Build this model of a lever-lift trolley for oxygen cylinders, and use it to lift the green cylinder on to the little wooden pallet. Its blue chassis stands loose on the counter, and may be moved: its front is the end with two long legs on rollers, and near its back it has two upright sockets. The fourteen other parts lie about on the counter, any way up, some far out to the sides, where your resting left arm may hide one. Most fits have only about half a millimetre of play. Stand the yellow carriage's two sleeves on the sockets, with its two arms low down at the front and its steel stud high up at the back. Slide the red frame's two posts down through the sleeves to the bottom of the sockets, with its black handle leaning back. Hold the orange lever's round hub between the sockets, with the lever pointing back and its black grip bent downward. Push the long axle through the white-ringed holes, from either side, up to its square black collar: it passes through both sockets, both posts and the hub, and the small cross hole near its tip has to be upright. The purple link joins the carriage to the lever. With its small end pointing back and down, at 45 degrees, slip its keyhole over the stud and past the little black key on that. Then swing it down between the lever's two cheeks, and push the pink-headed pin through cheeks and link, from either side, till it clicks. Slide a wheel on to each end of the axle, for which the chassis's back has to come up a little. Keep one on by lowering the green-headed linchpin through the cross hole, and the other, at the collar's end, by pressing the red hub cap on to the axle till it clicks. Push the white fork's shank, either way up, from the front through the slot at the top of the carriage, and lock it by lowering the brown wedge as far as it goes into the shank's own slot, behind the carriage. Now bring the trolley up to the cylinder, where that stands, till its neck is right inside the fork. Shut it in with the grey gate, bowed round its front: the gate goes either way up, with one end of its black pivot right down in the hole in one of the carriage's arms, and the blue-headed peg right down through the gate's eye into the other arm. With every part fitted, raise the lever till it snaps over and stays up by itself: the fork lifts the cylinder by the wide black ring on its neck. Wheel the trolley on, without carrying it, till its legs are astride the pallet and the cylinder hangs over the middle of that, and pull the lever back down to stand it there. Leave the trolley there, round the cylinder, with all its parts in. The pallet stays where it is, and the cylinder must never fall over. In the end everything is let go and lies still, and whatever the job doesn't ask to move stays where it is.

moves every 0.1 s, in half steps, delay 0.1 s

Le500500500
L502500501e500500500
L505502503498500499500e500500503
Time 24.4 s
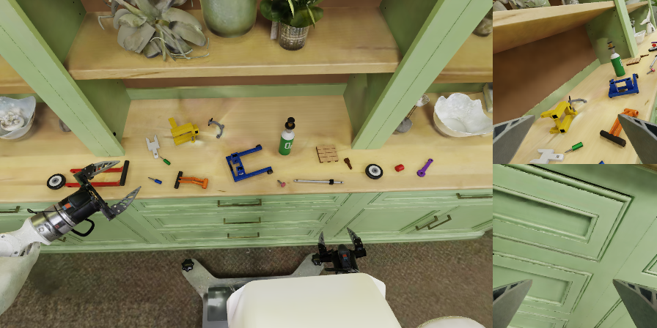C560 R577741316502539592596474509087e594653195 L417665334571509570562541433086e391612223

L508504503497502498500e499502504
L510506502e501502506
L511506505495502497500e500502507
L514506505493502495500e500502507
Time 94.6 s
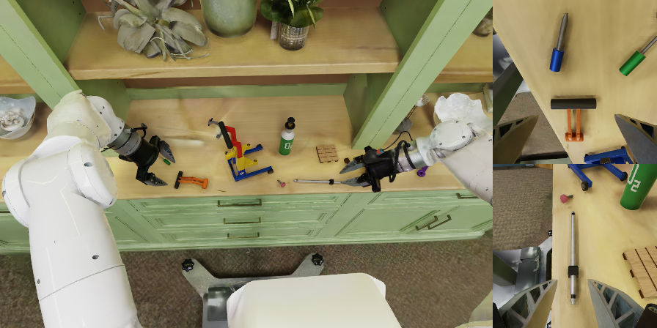C560 R573696346431572503506501600034e620608273 L438694349543590494515499599079e432591290

R487514498 L508522491
R490512498 L505516493
R487514501 L503518495
R484514499 L505522493
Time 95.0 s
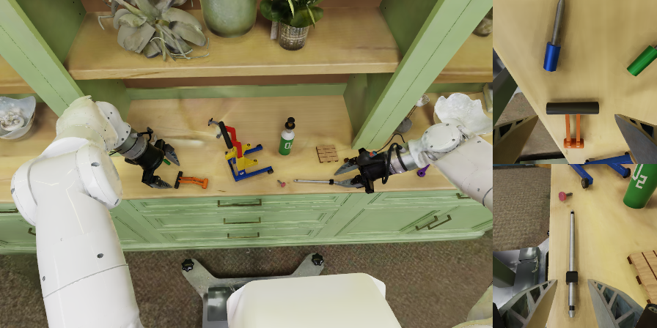C560 R571699347431572503506501600034e619609274 L440698349544590494515499599079e434592290

R487512498 L503520492
R491508499 L500514493
R491508499 L500514493
R490510500 L500516493
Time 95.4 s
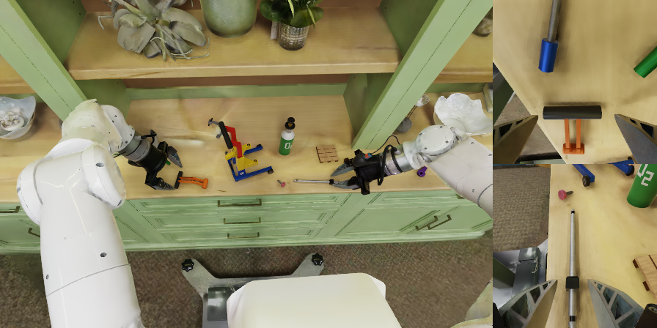C560 R568701347431572503506501600034e618610275 L442700349544590494515499599079e434594291

R488512499 L500518493
R494508498 L497514493e492508497
R498502499500498500465 L495508494499500502460e491504496
R498500499500498500465 L502500501501498498460
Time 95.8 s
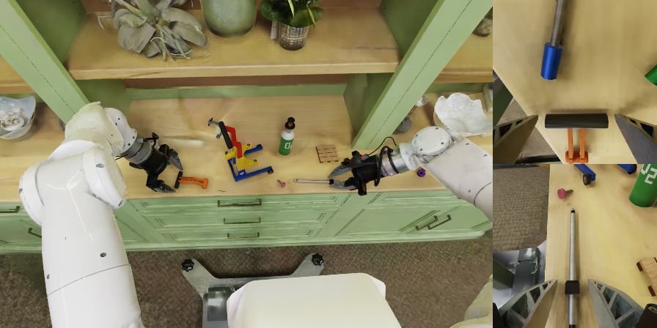C560 R567703347431572503505501600020e618611275 L441703348543590494515500599066e434594291

R500500500500500500480 L501500498498500499460
R500500500500500500487 L500500500500500500460
R500500500500500500487 L500502500500500500460
R500500500500500500487 L498502496499500502460
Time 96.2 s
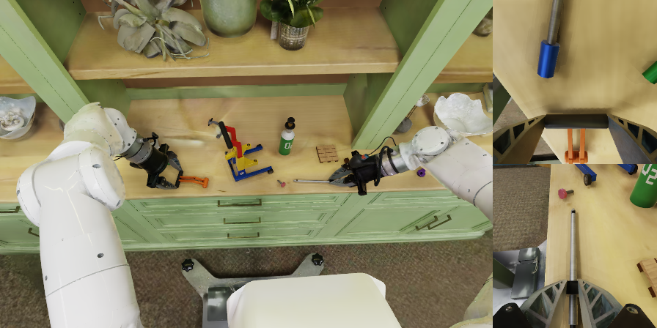C560 R567703347431572503505501600013e617611275 L442703348544590494515500599060e433594291

hold
hold
L497502498
L497502498
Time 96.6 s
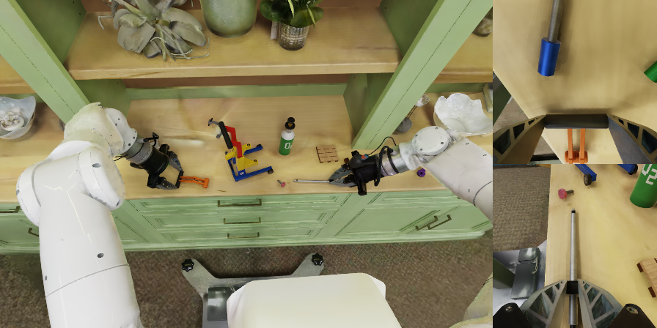C560 R567703347431572503505501600013e617611275 L442703348543590494515500599060e434594291

L497502498
L494502498
L494502498
L494502498
L495502497
L495502497
L498502496
L498502496
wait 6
R493474495500504500490 L500476500
R487448494500508500490 L502450501
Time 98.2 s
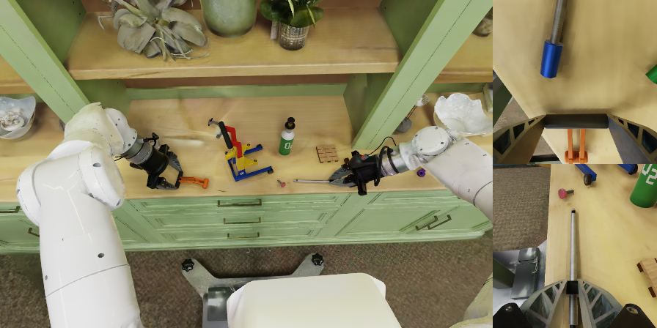C560 R567702346431573503506502600013e619609273 L442702347543590493515500599060e434591290

R461450485503518502490 L515446506500486500490
R439468475504528501490 L529458503500474500490
R450486467500518500490 L527474497500482497490
R445490467500518503490 L526484498501482498490
